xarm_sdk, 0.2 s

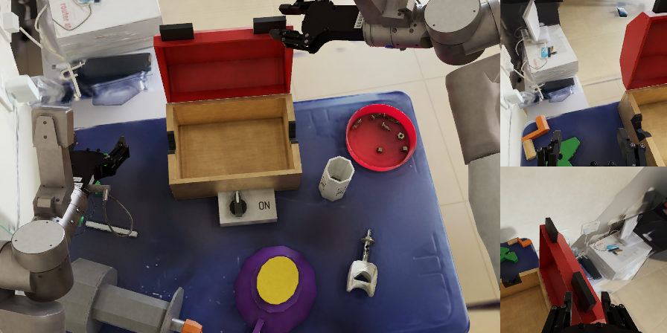R 659 -109 257, 45 77 -45, 88 -46 8, 37. L 544 202 160, 82 -18 -54, -21 -98 2, 70. Camera 153 12 988, 36 -5 -93, -14 -99 0
right.set_servo_cartesian([659.3, -108.9, 257.2, 169.6, -62.6, 71.6])
right.set_gripper_position(449)
left.set_servo_cartesian([543.7, 201.8, 160.1, 178.3, -57.2, -10.7])
left.set_gripper_position(850)

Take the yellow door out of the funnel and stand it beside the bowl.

right.set_servo_cartesian([653.0, -122.2, 262.5, 169.6, -62.7, 71.4])
right.set_gripper_position(466)
left.set_servo_cartesian([521.8, 186.4, 159.3, 177.7, -58.2, -12.5])
